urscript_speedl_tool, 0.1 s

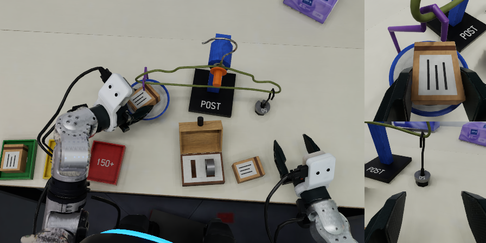R 224 643 197, -20 21 96, 98 1 21, 59. L -84 632 286, 66 51 55, 65 -2 -76, 42. Camera 712, 0 94 35, 100 0 0

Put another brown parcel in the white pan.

speedl(in_tool([0.000, 0.000, 0.000, 0.00, 0.00, 0.00]), a=5) # right
rq_move(74) # right
speedl(in_tool([0.015, -0.008, 0.020, 0.00, 0.00, 0.00]), a=5) # left
rq_move(138) # left
